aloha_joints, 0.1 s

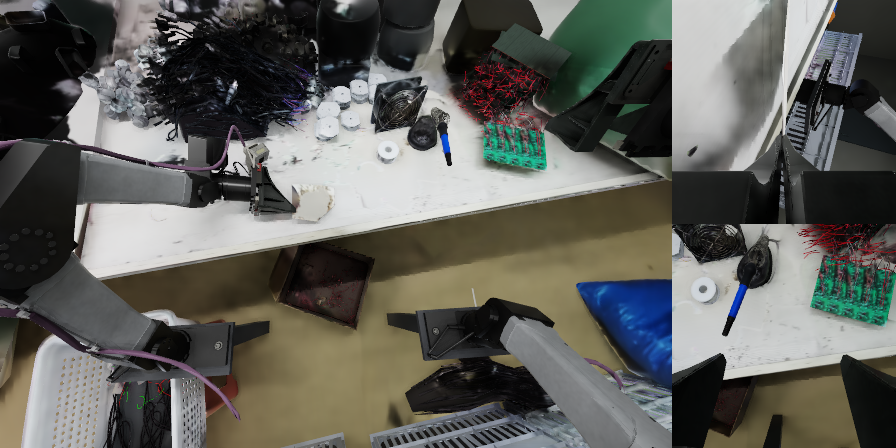R joints -17 57 75 -51 -13 -8, 270 -357 307, 85 -2 -53, -2 -100 0, 87. L joints -13 114 48 10 65 -35, 285 77 34, 3 -94 -34, -1 -35 94, 0. Camera 56 -4 551, 33 -4 -94, -6 -100 2
[-0.223, 1.996, 0.843, 0.178, 1.140, -0.616, 0.00, -0.301, 0.987, 1.304, -0.891, -0.234, -0.147, 1.00]

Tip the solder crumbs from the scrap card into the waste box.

[-0.222, 2.000, 0.829, 0.185, 1.119, -0.628, 0.00, -0.301, 0.987, 1.304, -0.891, -0.234, -0.147, 1.00]
